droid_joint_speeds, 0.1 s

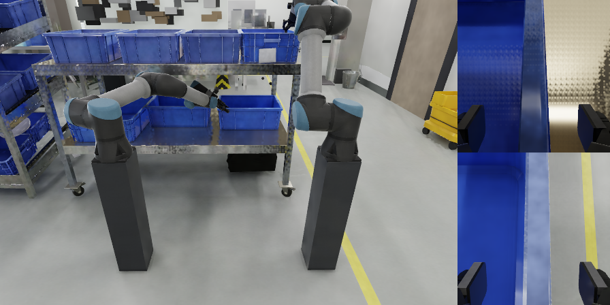R joints -186 -55 46 -117 -87 -4, 865 -417 648, 58 0 -82, 0 -100 0, 60. L joints -208 -6 32 -149 -135 49, 818 -5 156, -1 -80 -60, -100 1 0, 60. Camera -1045 -3 758, 89 -1 -45, -1 -100 0

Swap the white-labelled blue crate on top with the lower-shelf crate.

[0.00, 0.03, -0.06, 0.06, 0.00, 0.00, 0.77, 0.00, 0.02, -0.04, -0.01, -0.01, -0.02, 0.77]
